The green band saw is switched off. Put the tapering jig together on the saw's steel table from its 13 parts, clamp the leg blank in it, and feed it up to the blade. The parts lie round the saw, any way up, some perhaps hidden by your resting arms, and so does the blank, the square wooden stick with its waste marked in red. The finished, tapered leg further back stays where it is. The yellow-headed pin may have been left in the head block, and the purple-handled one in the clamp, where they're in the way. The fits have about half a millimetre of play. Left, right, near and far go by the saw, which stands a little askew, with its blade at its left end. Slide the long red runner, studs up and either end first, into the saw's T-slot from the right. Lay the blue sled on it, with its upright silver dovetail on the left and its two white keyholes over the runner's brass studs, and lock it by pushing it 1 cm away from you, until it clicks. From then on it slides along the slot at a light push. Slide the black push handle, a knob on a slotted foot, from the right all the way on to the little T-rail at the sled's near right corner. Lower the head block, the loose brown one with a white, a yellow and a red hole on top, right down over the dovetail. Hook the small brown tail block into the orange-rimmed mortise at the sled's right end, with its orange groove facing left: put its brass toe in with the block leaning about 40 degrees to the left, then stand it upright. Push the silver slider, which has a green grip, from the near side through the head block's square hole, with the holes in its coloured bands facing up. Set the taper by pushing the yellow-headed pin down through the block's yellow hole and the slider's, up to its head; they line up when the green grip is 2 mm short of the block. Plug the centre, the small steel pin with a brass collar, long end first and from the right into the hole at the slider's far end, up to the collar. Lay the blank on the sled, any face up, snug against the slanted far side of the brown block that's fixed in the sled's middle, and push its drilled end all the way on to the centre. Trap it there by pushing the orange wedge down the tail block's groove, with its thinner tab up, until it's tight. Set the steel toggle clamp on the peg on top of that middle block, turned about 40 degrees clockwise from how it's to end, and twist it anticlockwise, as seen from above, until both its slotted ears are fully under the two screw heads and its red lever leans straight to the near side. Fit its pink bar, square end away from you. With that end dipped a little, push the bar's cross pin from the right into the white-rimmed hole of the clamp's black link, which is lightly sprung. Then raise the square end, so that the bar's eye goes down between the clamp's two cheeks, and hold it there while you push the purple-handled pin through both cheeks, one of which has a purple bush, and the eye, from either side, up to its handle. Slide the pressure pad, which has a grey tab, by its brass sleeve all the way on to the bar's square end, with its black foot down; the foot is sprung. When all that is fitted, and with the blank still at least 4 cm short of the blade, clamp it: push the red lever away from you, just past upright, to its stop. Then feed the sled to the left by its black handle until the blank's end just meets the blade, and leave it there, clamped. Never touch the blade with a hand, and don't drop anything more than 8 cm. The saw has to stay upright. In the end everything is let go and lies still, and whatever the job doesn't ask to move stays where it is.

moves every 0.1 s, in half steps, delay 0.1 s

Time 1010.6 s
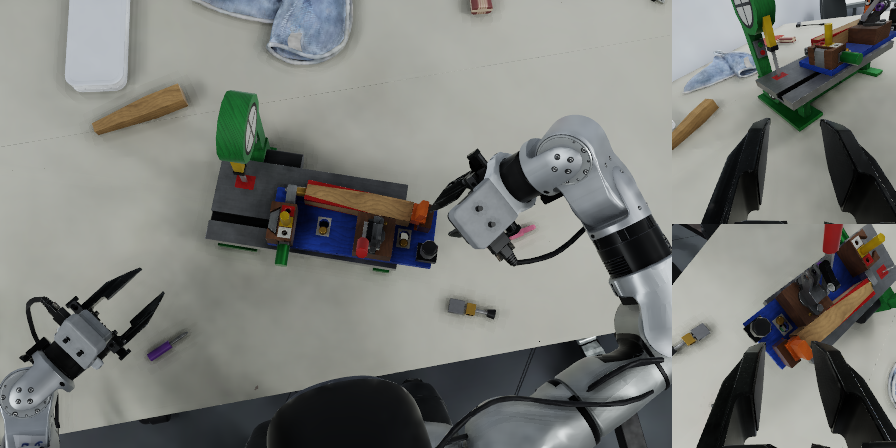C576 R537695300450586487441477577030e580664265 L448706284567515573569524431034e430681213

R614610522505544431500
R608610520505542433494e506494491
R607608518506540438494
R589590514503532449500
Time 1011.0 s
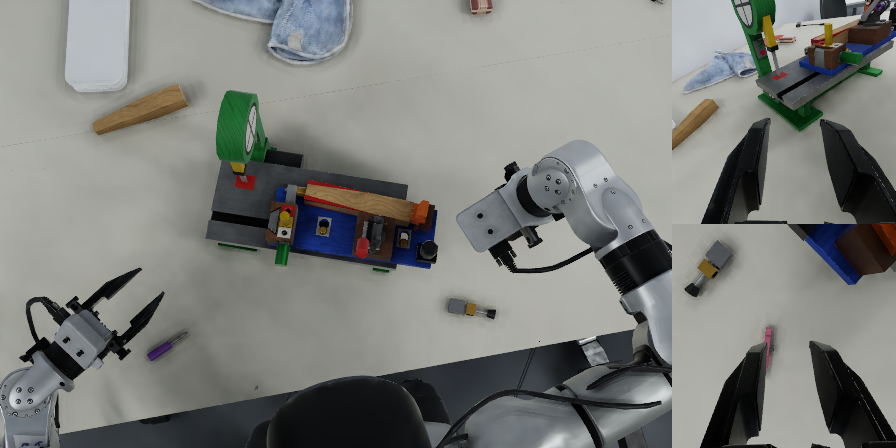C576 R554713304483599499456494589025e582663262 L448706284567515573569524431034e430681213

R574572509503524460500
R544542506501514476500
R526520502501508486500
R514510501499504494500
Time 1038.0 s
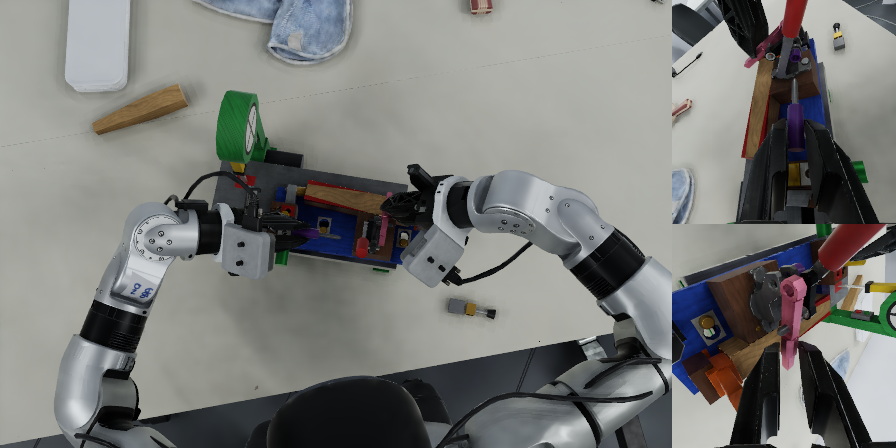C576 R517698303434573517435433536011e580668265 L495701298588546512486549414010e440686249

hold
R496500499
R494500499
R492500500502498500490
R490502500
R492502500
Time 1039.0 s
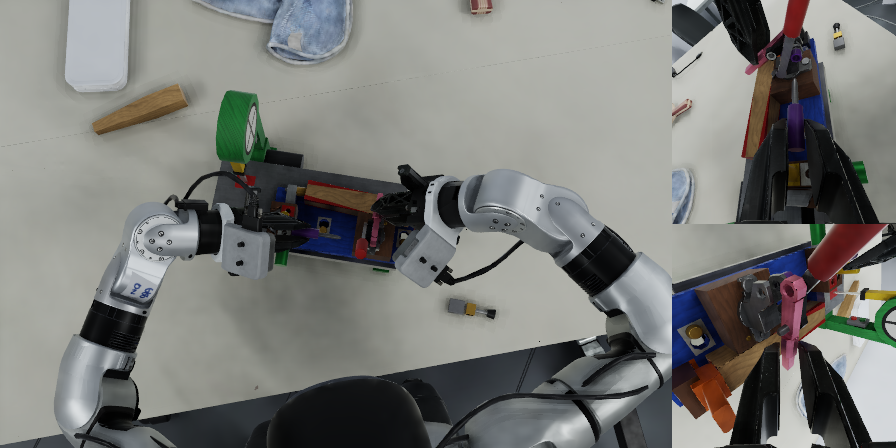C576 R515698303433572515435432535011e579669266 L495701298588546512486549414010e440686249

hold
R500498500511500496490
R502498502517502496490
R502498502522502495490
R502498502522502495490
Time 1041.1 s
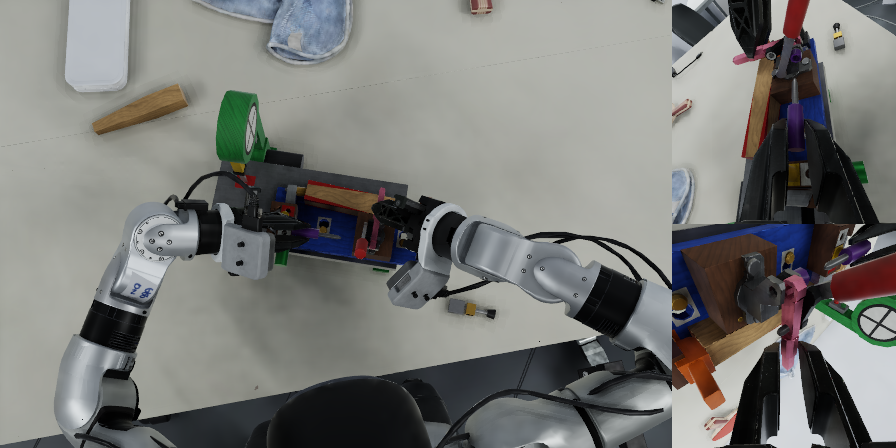C576 R515696303439563547430428505011e583664260 L495701298588546512486549414010e440686249

R500496500523500497490
R500496500526500496490
R500496500526500496490
R500496500524500495490
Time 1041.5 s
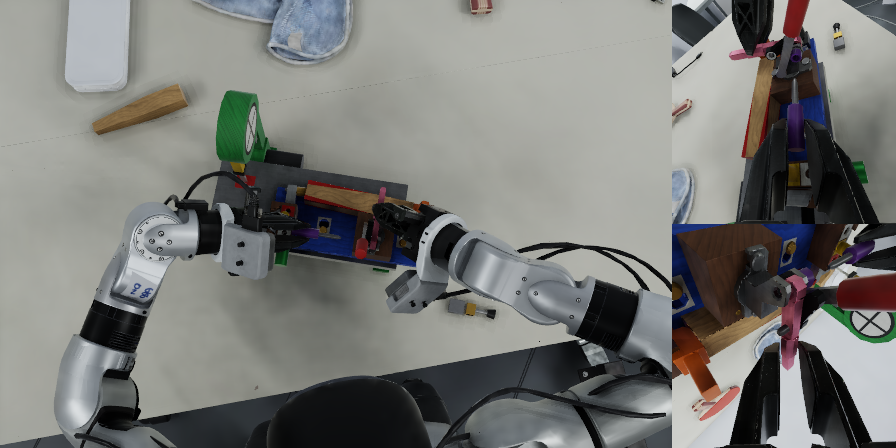C576 R515695302440557556429430495011e584664258 L495701298588546512486549414010e440686249

R502496500524500495490
R502498500517500498490
R502498500509500498490
hold
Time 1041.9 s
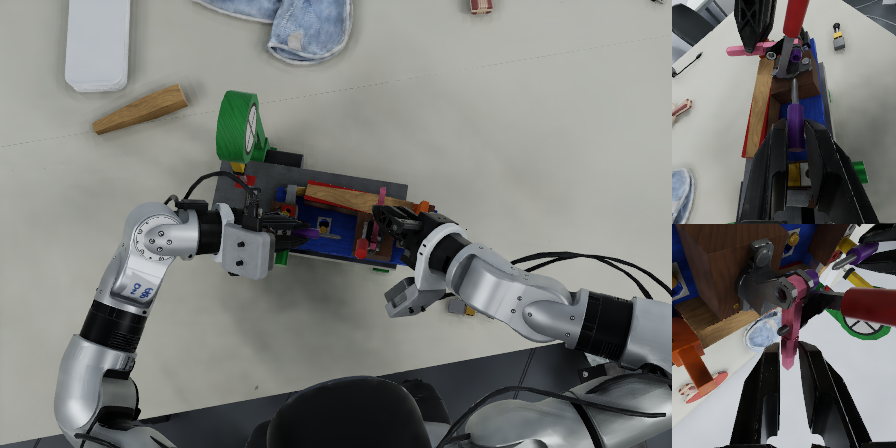C576 R515695302441552561428432488011e584664258 L495701298588546512486549414010e440686249

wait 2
L506498499
L513496499
L517494498502502500490
L515498497
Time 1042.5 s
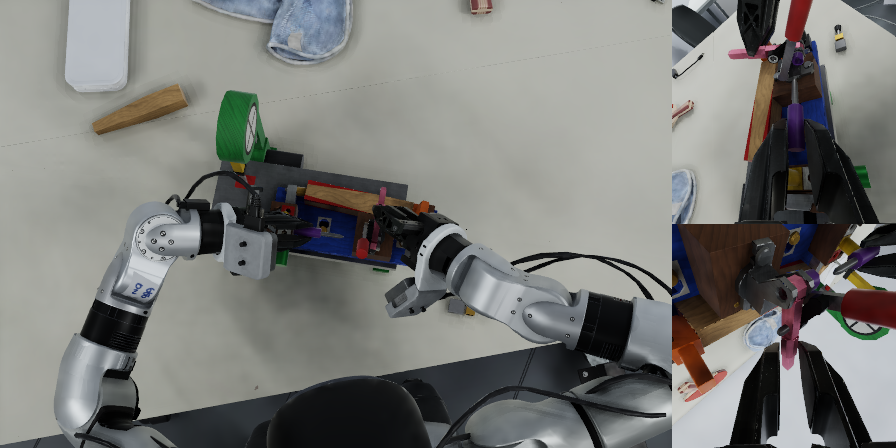C576 R515695302441552561427432488011e584664258 L496700298588546512486550414010e440686249

L515504495
L517510496
L515510497502502502490
L509510498
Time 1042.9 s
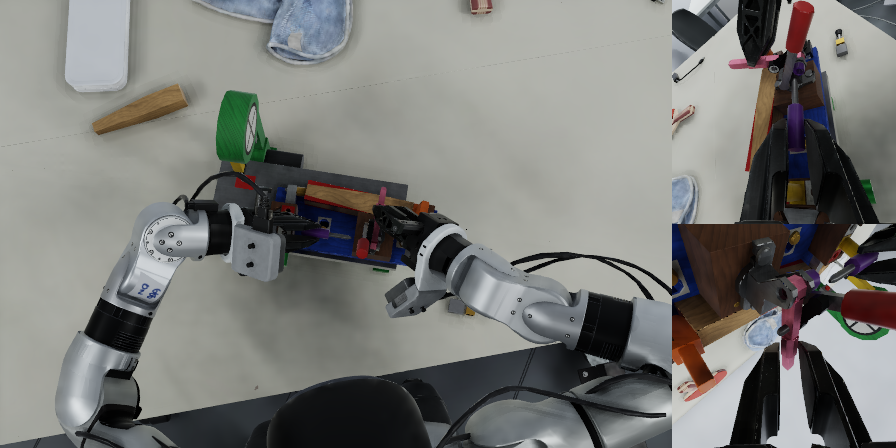C576 R515695302441552561427433488011e584664258 L499700297588546512486551415010e440686249

L504508499
L502504498
L502504498
L502504498
L502504498
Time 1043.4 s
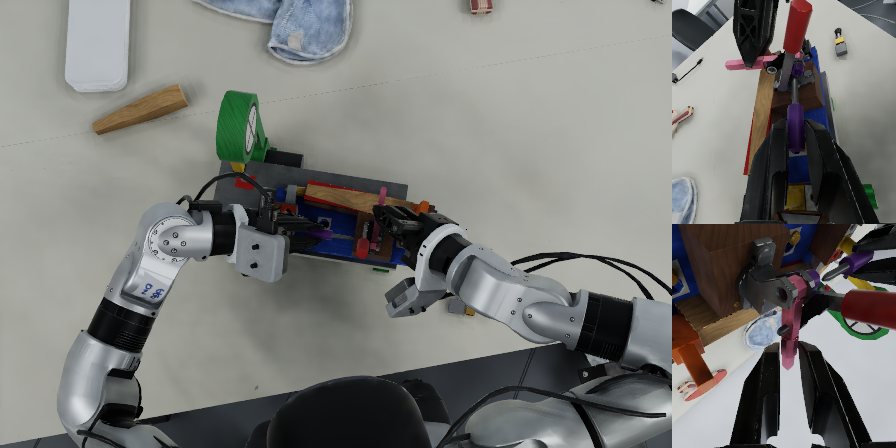C576 R515695302441552562427433488011e584664258 L499700297588546512485551415010e441686249

hold
hold
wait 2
L505500497
L507500495500498502490
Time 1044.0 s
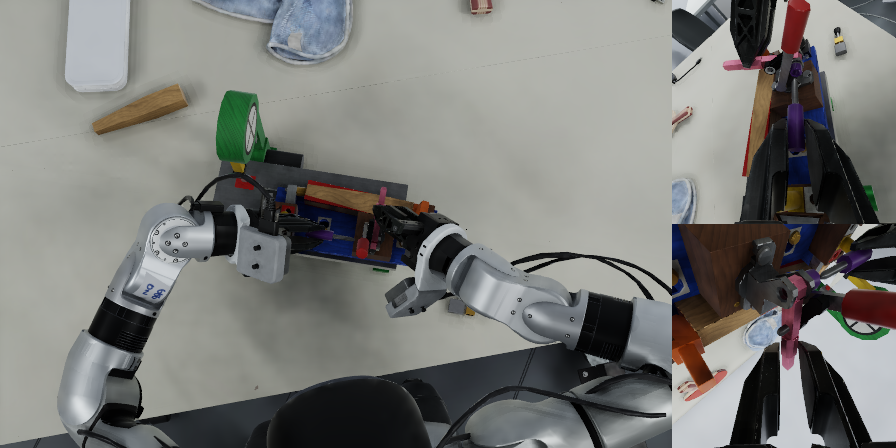C576 R515695302441552562427433488011e584664258 L500700297588546512485551415010e441686249

L505500497
hold
hold
hold
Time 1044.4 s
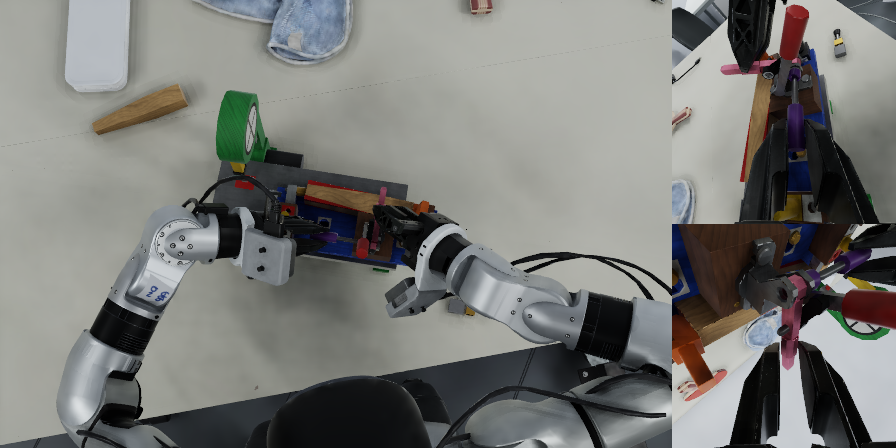C576 R515695302441552562427433488011e584664258 L501700296588547512485551415010e441686249

L502500500
L504500499
L509500498
L509498498
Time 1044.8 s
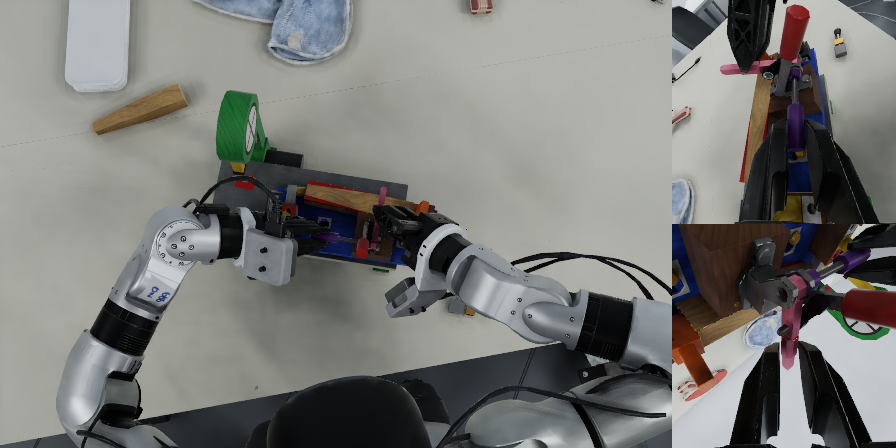C576 R515695302441552562427433488011e584664258 L501700296587547513485551415010e441686249

L508500500
L510498500500502500490
L508498500
L504498499
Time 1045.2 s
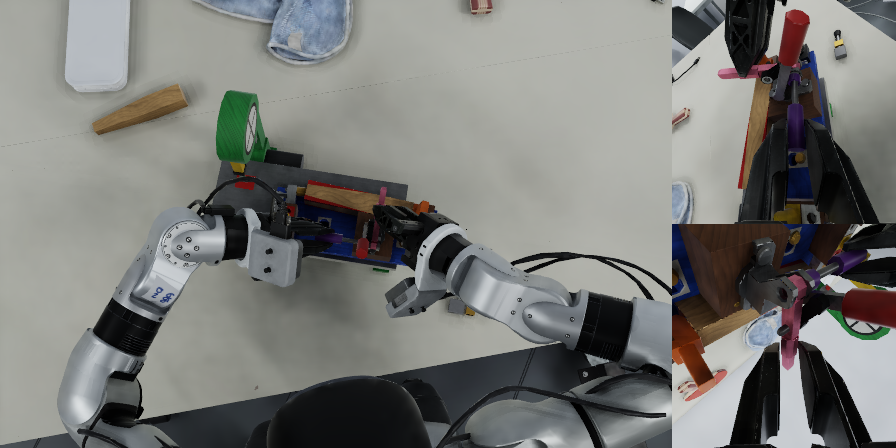C576 R515695302441552562427433488010e584664258 L503700296587547512484550415010e441686250

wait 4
L504498499
L508500500502498500490
L513500499
L513500499
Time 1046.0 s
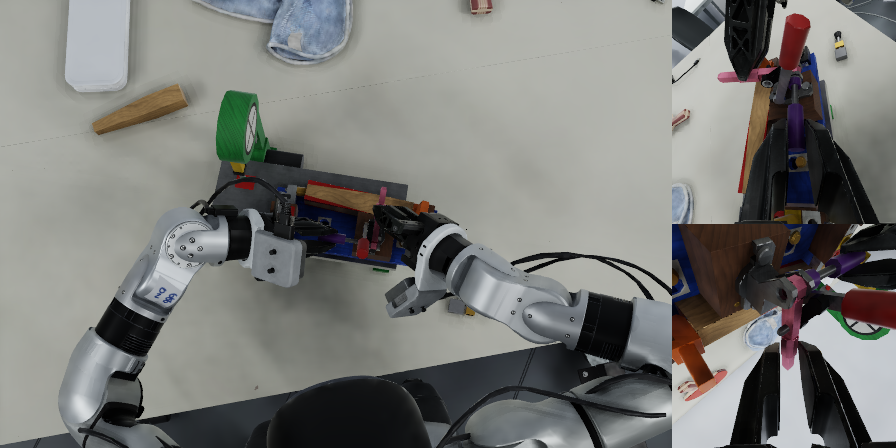C576 R515695302441552562427433488010e584664258 L504700296587547513485551415010e441686250

L513500499500498502490
L513500499
L509500498
L504500499
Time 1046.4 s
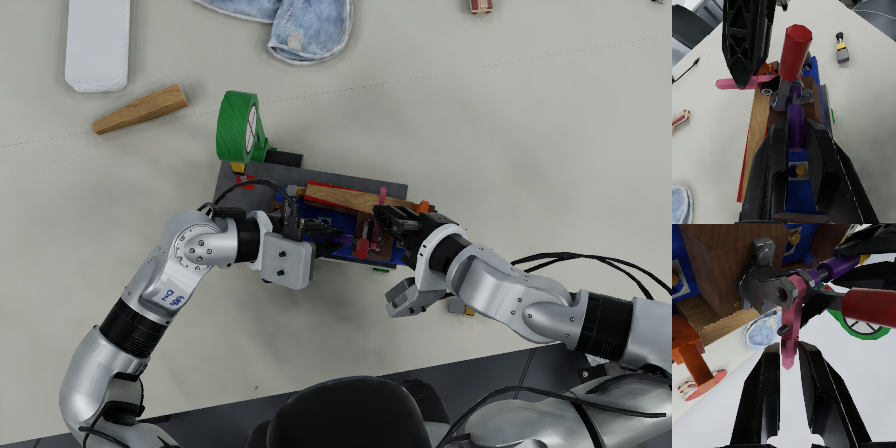C576 R515695302441552562427433488010e584664258 L505701296587548514485550415010e441686250

hold
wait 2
L504500501
L508500500
L511500498
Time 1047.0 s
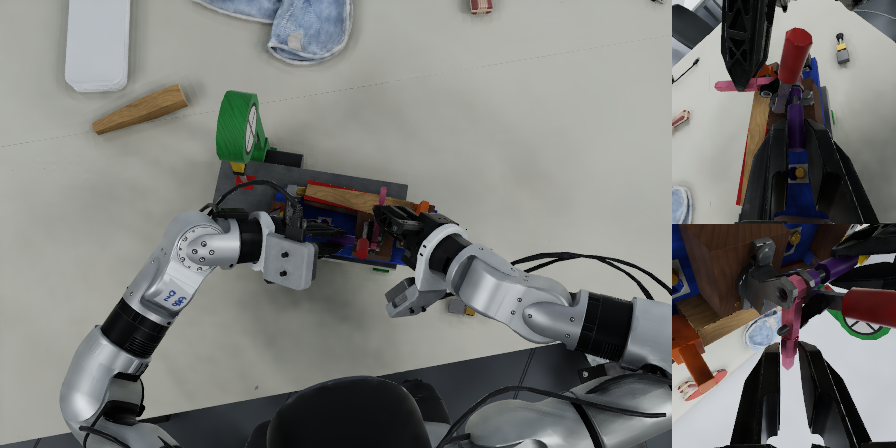C576 R515695302441552562427433488010e584664258 L506701295587548514485551415010e442686250

L511500498
L511500498500502498490
L511502498
L506500499
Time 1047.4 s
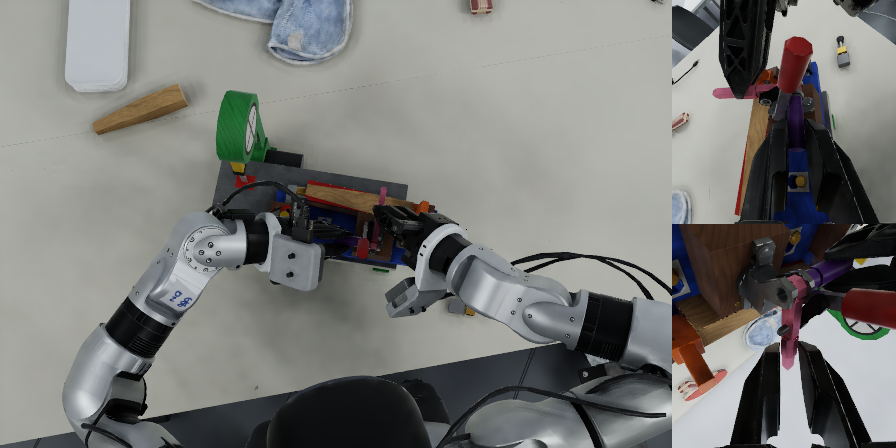C576 R515695302441552562427433488010e584664258 L508701295587548513485551415010e442686251

L504500499
L504500499
L504500499
L504500499
L504500499
hold
R498500500500500500519 L502500500500502500519
R498500500500500500519 L502502500500502500519
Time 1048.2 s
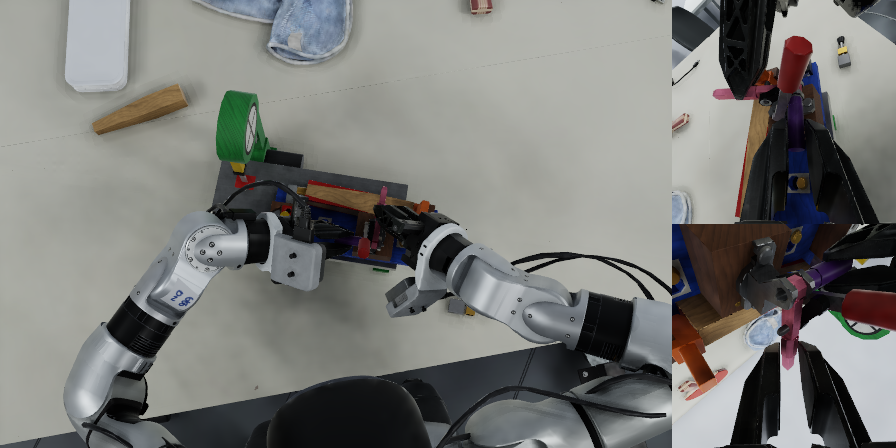C576 R515695302441552562427433488014e584664258 L508701295587548513485551415014e442687251

R498502500500500500514 L500500500500500500514
L493500503
L496500501
L496500501
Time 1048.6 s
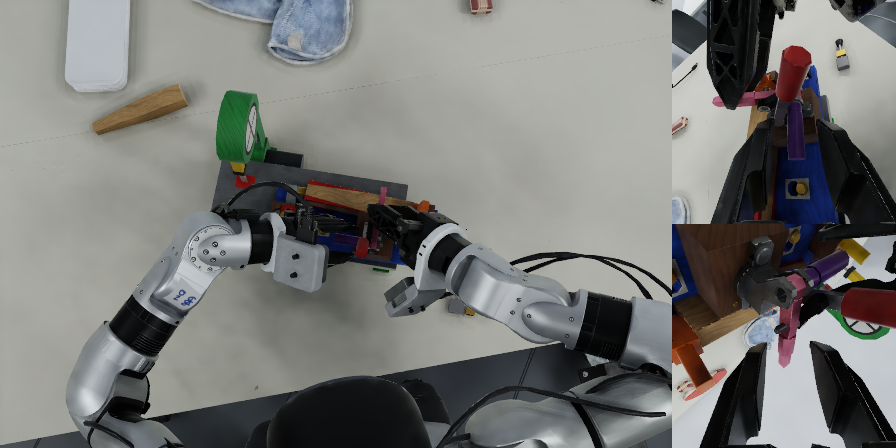C576 R515695302441552562427433488028e584664258 L509701295587548512484551415028e443687251

L498500502
R506494491 L488494499
R514488485 L480488498
R517484479 L475484494
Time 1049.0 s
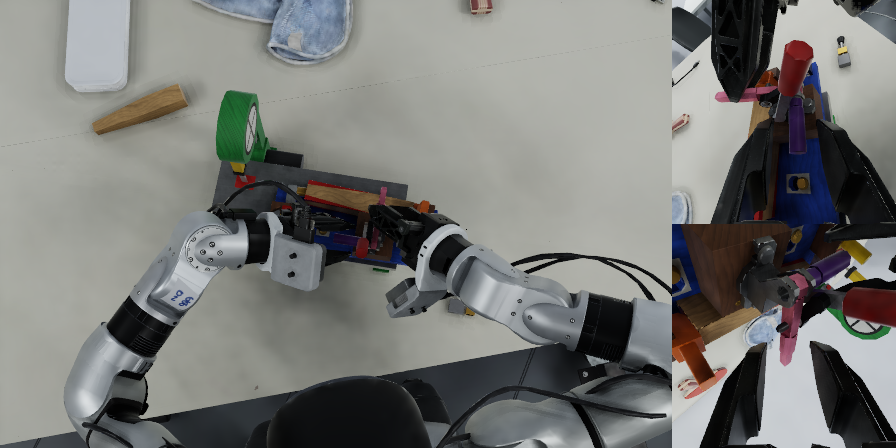C576 R517694301442552562426434487028e584661256 L506700295586548514485551415028e441686250

R515482479 L475482492
R521464509493512505500 L460476485492492490500
R528450539487526503500 L446472477484482482500
R545430564473542512500 L427480471476466472500
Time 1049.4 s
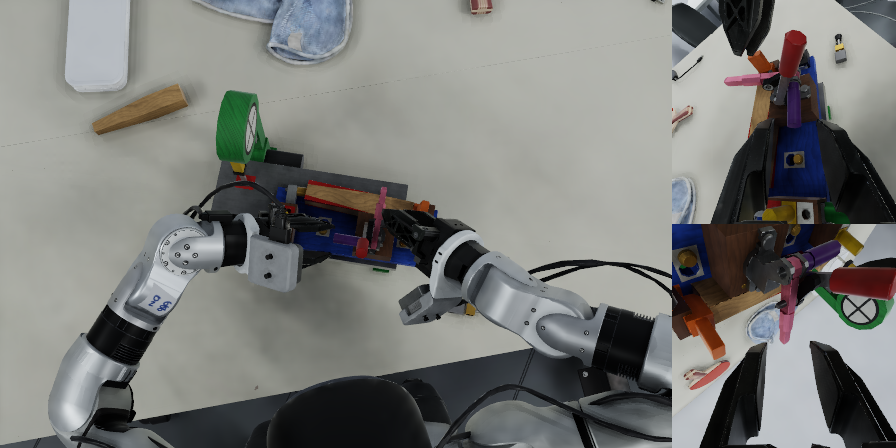C576 R520688302445553565426433492028e584654252 L498698293587546517492547412028e437684244

R564420572463554520500 L416488473472456463500
R574432562452558530500 L404498478469450464500
R574448552450558538500 L403500484471448465500
R575476540450560540500 L396508489472444471500
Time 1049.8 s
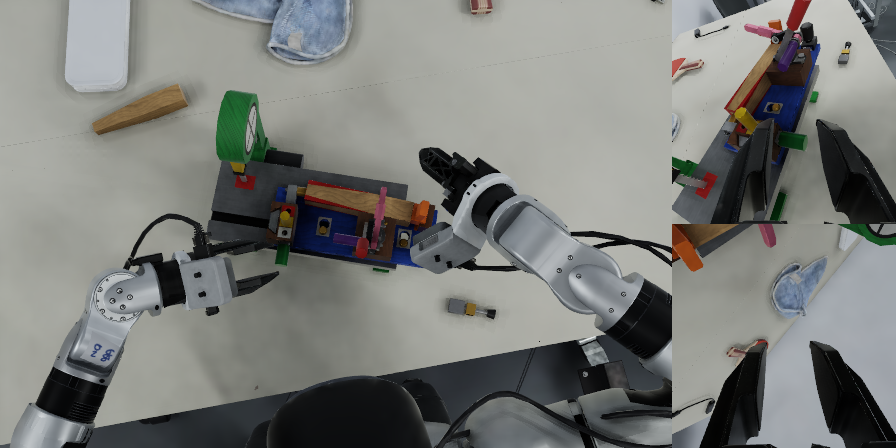C576 R532677314460563566439428532028e584653253 L481701288586536536528526407028e431681228

R572492535452560540500 L392514490473442475500
R568514524450562538500 L385514492475446482500
R564526517451562536500 L381514493476450486500
R553544500449562534500 L389508493484460490500e502480472
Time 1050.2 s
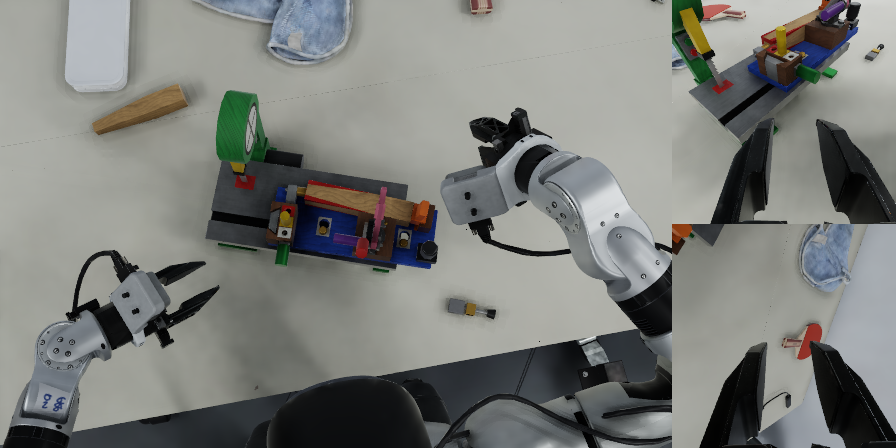C576 R544678320468575559473434570028e584656256 L460706285574537556559504419028e429675216

R543558489448562531500 L397506491489470493500e502492480
R519574463445560524500 L435498498497484497500
R500586445440558519500 L467496501498492500500
R480590417441544507500e489536532 L490498500
